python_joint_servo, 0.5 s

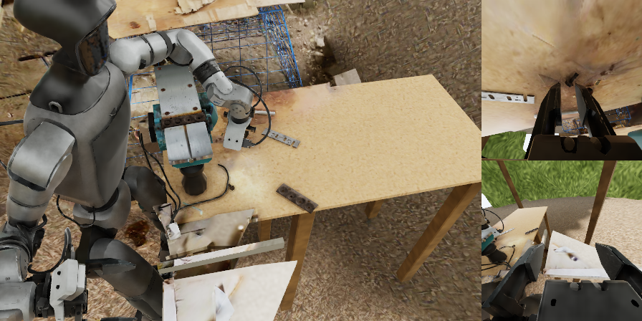R joints 15 -15 -72 -38 23 47 80, 168 -285 226, 90 36 -25, 36 -93 -5, 80. L joints -54 68 -76 2 12 35 -64, 239 272 16, -6 22 -97, -100 5 8, 21. Camera 394 -490 849, -12 62 -77, 98 18 -1
right.servo_j([0.264, -0.255, -1.251, -0.670, 0.394, 0.821, 1.397])
right.gripper.move(0.080)
left.servo_j([-0.951, 1.195, -1.320, 0.027, 0.210, 0.602, -1.110])
left.gripper.move(0.021)

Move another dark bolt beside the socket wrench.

left.servo_j([-0.944, 1.189, -1.326, 0.031, 0.209, 0.599, -1.110])
left.gripper.move(0.018)
